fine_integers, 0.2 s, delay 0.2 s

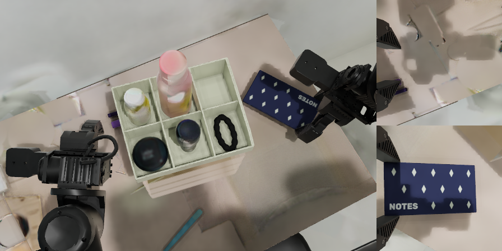R 342 -329 48, 18 9 -98, 57 -82 3, 86. L 459 126 71, 34 -13 -93, 83 -42 37, 53. Camera 162 42 922, 29 -13 -95, -40 -92 0
34184,-32930,4841,-29507,-9231,-3073,8628,45879,12594,7105,24039,14816,3247,5307

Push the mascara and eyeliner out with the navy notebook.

26206,-31540,2440,-30913,-3340,-3383,7154,49764,9263,6535,21893,18301,-948,3563
